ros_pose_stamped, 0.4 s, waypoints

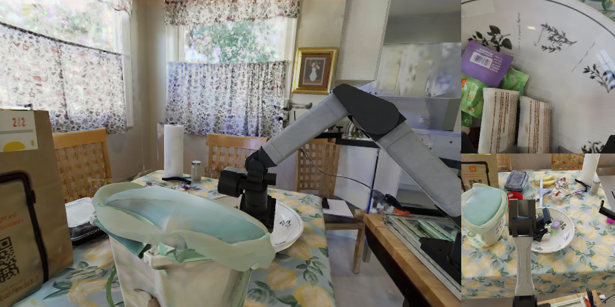R 425 -138 32, -6 -57 -82, -100 8 2, 50. Camera 423 456 405, 14 -97 -22, -99 -16 5
pose: {position: {x: 0.4253, y: -0.1378, z: 0.0323}, orientation: {x: 0.648, y: -0.699, z: 0.198, w: 0.228}}
gripper: {position: 0.0498}

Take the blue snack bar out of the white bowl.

pose: {position: {x: 0.4250, y: -0.1369, z: 0.0280}, orientation: {x: 0.649, y: -0.699, z: 0.195, w: 0.227}}
gripper: {position: 0.0471}
